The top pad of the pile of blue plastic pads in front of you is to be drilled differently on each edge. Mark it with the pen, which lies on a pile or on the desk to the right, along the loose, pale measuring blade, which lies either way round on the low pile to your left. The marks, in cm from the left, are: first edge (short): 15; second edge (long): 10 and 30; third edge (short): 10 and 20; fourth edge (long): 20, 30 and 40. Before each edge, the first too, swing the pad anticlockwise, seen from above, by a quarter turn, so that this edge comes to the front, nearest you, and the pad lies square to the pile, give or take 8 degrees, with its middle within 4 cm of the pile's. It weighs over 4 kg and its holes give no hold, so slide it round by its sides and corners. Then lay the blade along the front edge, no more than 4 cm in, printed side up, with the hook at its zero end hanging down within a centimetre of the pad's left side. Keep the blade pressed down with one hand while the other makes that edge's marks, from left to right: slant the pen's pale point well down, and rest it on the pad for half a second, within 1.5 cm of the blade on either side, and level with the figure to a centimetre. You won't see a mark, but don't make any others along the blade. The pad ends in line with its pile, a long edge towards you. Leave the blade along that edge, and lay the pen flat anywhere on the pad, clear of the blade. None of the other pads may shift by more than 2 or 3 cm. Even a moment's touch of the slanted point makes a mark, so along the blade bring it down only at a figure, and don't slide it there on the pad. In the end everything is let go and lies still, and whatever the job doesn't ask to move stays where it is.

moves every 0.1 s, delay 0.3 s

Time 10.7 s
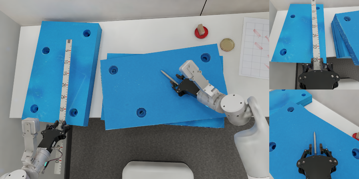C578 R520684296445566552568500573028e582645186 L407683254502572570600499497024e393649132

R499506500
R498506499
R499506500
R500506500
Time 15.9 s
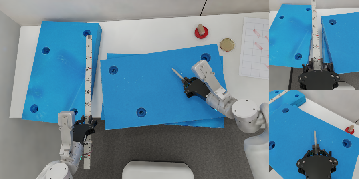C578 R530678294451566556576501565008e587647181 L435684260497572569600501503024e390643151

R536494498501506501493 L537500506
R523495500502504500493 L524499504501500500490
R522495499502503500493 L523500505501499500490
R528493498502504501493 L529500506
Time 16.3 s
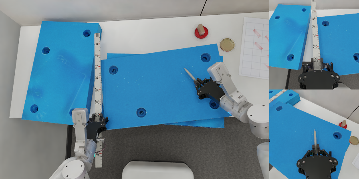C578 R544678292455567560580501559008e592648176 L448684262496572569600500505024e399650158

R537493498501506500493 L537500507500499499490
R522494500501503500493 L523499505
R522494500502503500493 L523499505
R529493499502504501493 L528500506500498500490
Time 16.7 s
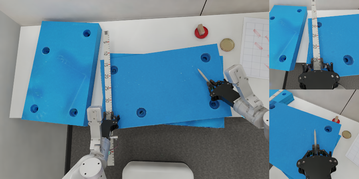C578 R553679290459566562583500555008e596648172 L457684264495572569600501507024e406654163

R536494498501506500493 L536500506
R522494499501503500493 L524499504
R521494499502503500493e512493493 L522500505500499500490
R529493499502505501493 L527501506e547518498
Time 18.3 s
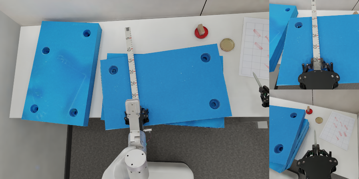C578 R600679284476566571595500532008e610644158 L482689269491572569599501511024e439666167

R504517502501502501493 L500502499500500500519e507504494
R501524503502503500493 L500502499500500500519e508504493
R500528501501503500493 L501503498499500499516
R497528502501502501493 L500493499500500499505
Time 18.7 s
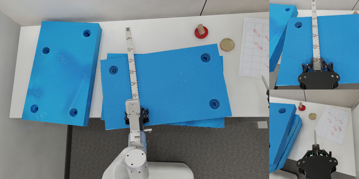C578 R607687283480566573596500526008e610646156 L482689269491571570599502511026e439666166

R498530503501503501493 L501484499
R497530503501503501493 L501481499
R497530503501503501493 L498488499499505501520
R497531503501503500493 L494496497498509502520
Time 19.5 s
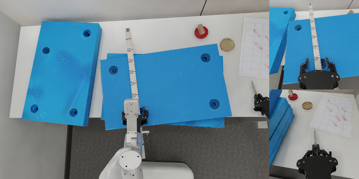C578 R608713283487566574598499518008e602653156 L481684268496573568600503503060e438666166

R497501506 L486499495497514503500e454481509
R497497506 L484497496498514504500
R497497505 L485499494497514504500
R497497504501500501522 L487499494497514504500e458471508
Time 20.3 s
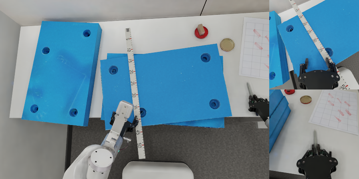C578 R608721283488566574599500517024e600654158 L472684262516581557591509461062e409651170

R500460505505489489540 L484500495497513504500e469456507
R500460504505487487530 L482499496497513505500
R500459504505487488511 L484499496497513505500
R499459504505487488500 L486499495497514504500
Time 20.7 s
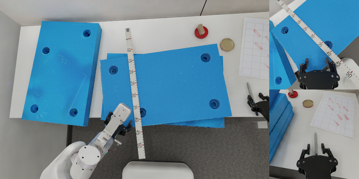C578 R607711283487566574597493524060e603652156 L468685259524584548581510442062e397637173

R500459505505488488500 L486499495497514504500e486462504
R497459507506487488500 L485499496497513504500e489464504
R495461507506487488500 L484499496498513504500
R491466510505487488492 L485499495497513504500
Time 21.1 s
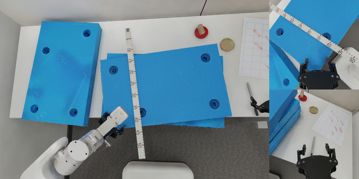C578 R608699282485566574590477538070e610646154 L463685256529587539568511427062e390625174

R487469512505487488492 L486500494496513504500
R481472516506487488495 L486499496497513503500
R478476517506487489500 L486500495497513503500
R473481520506487489500 L486500495497513504500
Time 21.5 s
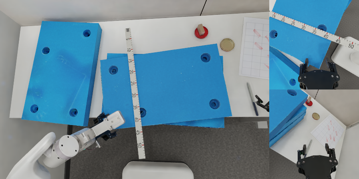C578 R605687284483565574573458554064e614640155 L457685253531591527548510413062e387613176

R470484522506487489500 L487500495497514504500
R466486522505487489500 L488500495497514503500
R467485523505487489500 L488500495497513503500
R468485522505488491500 L488500495497512503500
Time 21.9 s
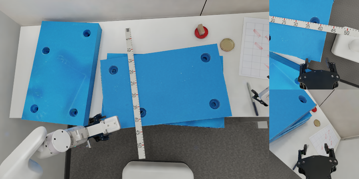C578 R598683290481564574556445562063e614637160 L453685251531593518531507405062e387608177

R474486519504490492500 L491500496497511503500
R478488516504491494500 L493500497498508502500
R486489511503495497500 L496500498499504501500
R488491508502496497500 L496500498499504501500
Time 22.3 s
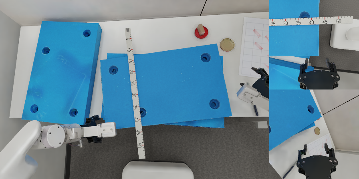C578 R585681297479564574533434567063e610636168 L447685249530595506510503401062e388605178

R488491509502495497500 L496500498499505501500e503491504
R487491509503495498500 L497500498499504501500e503490504
R489491508503497498500 L496500499499503502500
R490492507502497498500 L497500499499503501500
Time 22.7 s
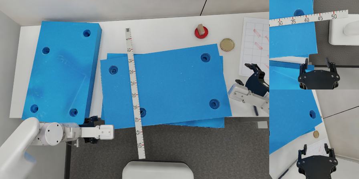C578 R581680300477564573524431568063e608636172 L446685248529596503503502400062e389604179

R490491508502496498500 L498500499499504501500
R490491507502496498500 L498501498499503501500
R490492507502497498500 L498501498499503501500
R493492505 L498500499e501493502
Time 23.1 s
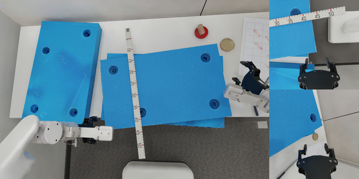C578 R579679302477564573520429568063e607635174 L445685247528596500499501400062e389601180

R495492504 Le501494501
R496493503
R496493503
R496493503
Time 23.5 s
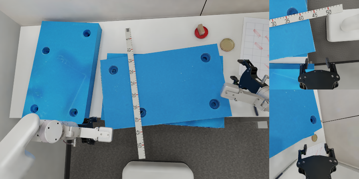C578 R577679303477564573516428568063e606635175 L444685247527596499496500400062e390600181

R496493503
R497494502
R498496501
R499497501
R498497501
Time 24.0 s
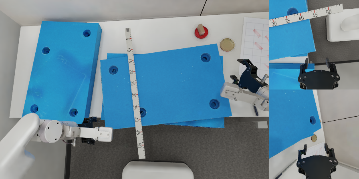C578 R576678304477564573516428568063e606635175 L444685247526596499496500400062e390600181

R498497501
R499497501
R499497501
R499497501
R499497501
R499497501
R499498501
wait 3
Re507487502
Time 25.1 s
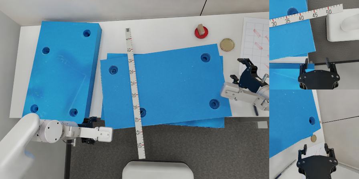C578 R576677304476563574516428567063e607633176 L444685247526596499496500400062e390600181

Re513474504
R506497501e515466505
R506495502e512464506
R506494502e509464507
R505494502e505474505
R504493502
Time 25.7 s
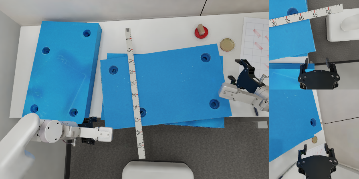C578 R575679303475564573517429568063e610625177 L444685247526596499496500400062e390600181

R501496501
hold
hold
hold
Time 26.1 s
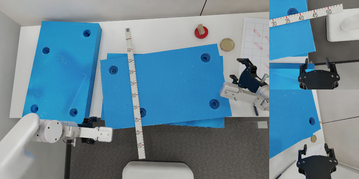C578 R576677304476563574516428567063e612617179 L444685247526596499496500400062e390600181

R500512500 L501511500
R499523501 L502522500
R498530499 L502527498
R498530498 L501527498
R496519498 L503516499
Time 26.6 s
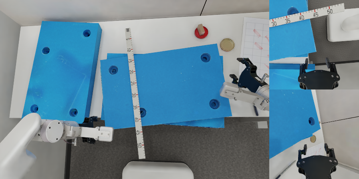C578 R576679304476563574516427567063e611617179 L444687247527596499496500400062e390601182

R493509497 L506506499
R492502498 L508501499
R491502498 L508500498500501498500
R491503498499498501500 L509499497
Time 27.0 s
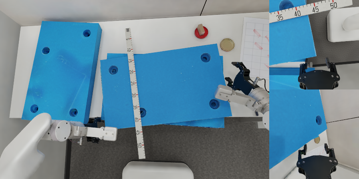C578 R575687304476563574516428567063e609621181 L445695247526596498495500400062e392604183

R490503497 L509499496499501498500e502495503
R487503496499497501500 L512499495499502498500e503495503
R485503496499497502500 L514497496500504498500
R487503497500496501500 L517497493500503497500
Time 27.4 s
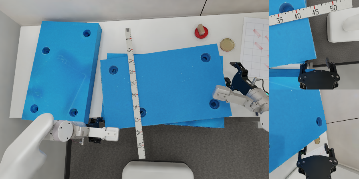C578 R573688304476563574516428567063e609621181 L447696247527596498496500400062e392604184

R489503498500495500500 L520497490500502497500
R491503500500494500500 L525497485499502497500
R493502501500494500500 L528496483499502496500
R493502501501494499500 L528495483500501496500
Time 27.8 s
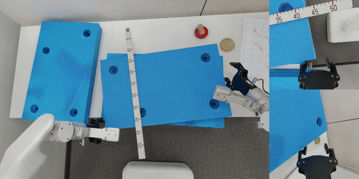C578 R574688304475563574514427567062e609621181 L447696246526596499496500400062e392603184

R493502501501494498500 L527495484500501496500
R493501502501494498500 L527495485499502496500
R493501502500494499500 L527495485499501496500
R493501503500494499500 L528495486500501496500
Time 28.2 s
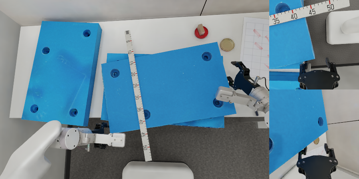C578 R576688305474563573508426566062e608620182 L453696240527596499498499400062e391603183

R493501503501494498500 L528495485500502496500
R492502502501494498500 L527494486500502497500
R492502502501494498500 L526494487500501497500
R493502503501494498500 L528494487500501496500
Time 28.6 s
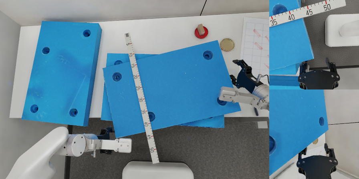C578 R578688307472563573502425566062e607620183 L459696236528596498500498400062e391604183

R493502503501494498500 L528495487500502496500
R493501503501494498500 L528495488501502496500
R494501503501494498500 L527494488501501497500
R494502504502494498500 L528494488500501497500
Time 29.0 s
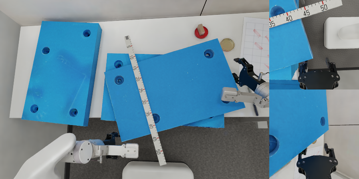C578 R580688309471563572495423564062e606620185 L465696231529596498502498400062e391605183

R494502504502494498500 L527494489500502496500
R494502504501494498500 L527494490501502496500
R494502504501494497500 L527494491501501497500
R495502504501495498500 L527494491501501497500
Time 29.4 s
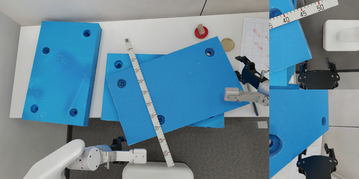C578 R582688311470562573488422561062e603620187 L472696227530595499503497400062e392606184

R495502504501495498500 L527494492501500497500
R496502505500495498500 L526494493501500497500
R496502505500495499500 L526494493501500497500
R497502505501495499500 L526494494502500497500
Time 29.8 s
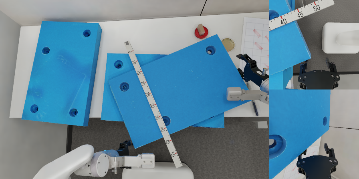C578 R584688313469562572481421559062e600620190 L478696224531595499506497400062e394608186

R498502505501496499500 L526494494502500497500
R505500505500499499500 L512496495500500498500
R511497506500501499500 L498498496500499500500
R511486506500508503500 L494483499505503500500
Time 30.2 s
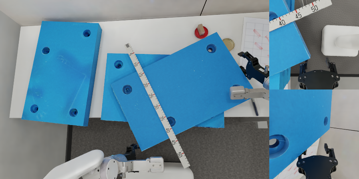C578 R585688315467561571477421557062e596621193 L484696221531595500508498400062e396610187

R508476504499515506500 L493468499509507500500
R505473497499516508500 L493470513511509500500
R504476492499516509500 L493480525512509500500e496478498
R501487484498515508500 L492490533511507500500
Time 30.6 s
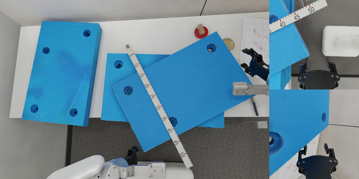C578 R589684317473561574486421560062e597620192 L484689220532595505503504400062e395608186

R499496478498514507500 L491495537510507501500
R498501481499510506500 L493498528507505501500
R499502480499510506500 L495498527507505500500
R499503476498513507500 L494498532509507500500
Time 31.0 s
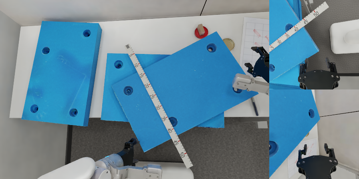C578 R590677313482560578507422562062e607617184 L482684230534593514492518402062e393602185

R498503479498510505500 L494498527507505500500
R497503479498510505500 L495498527507505500500
R497502477499513507500 L494498533509506500500
R497503480499509505500 L494499527507505501500
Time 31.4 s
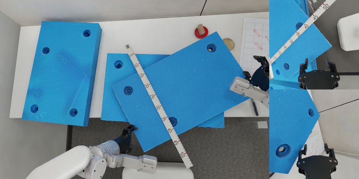C578 R589677304491560579526425560062e614618176 L480683244536591523482531406062e394600186

R498505479498509505500 L494498527507505501500
R499503477498513507500 L495497532508507500500
R497503480499510505500 L495498528507505500500
R497503480499510505500 L494499528507504500500
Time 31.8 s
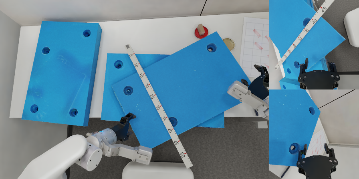C578 R588677296499561579543428555062e617619171 L478682255538588529473541413062e396600188

R498503476498513507500 L494499531508506500500
R497503480498510505500 L494500526507505500500
R497504479498510505500 L495500526507505500500
R497503476498513507500 L494500531508507500500
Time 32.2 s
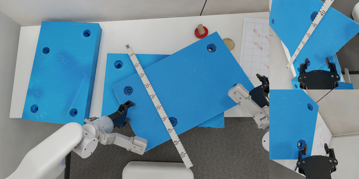C578 R587677289507562578556433548062e619620167 L477681267541584535467550420062e398600189

R497504480499510506500 L495500527506505500500
R496505480499509505500 L494500526506504500500e508509506
R497505478498511506500 L495499528508506500500e509510507
R495504480498509506500 L495499526507505500500
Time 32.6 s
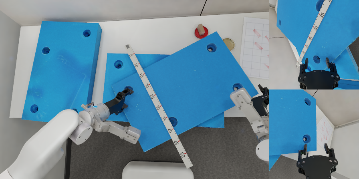C578 R586678280515564575571440537062e619624163 L475680280545579541460559430062e401602192

R497504489499505503500e500500498 L498500514503502500500
R497503491499504502500e501498500 L499500512503502500500
R500499491499505502500 L499500514504503500500
R499499492500505503500 L497500513503502500500
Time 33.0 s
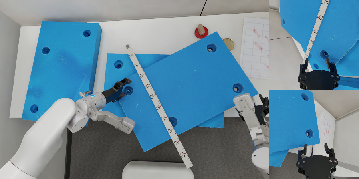C578 R585679272519567572579446529062e619628161 L473679289547576545455565439062e405604195

R498502492500504502500 L498500510502502500500
R497502493499503502500 L499500508502501500500
R498502494499503502500e502494502 L499501507502501499500
R499501495500503502500e503492502 L499501507502502499500
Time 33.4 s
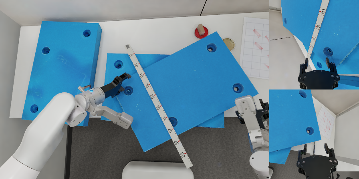C578 R585678269523568570582448524062e619628160 L472679294549574546452567443062e407605196

R501497497500503501500 L498501507
R500499496 L499500507502501500500
R499500498 L500500504
hold
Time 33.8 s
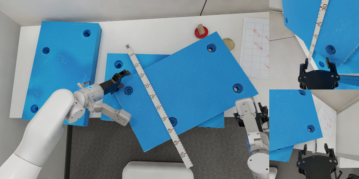C578 R584679267524569568585451520062e619627160 L472679297551572547452569446062e409606198

hold
hold
hold
hold
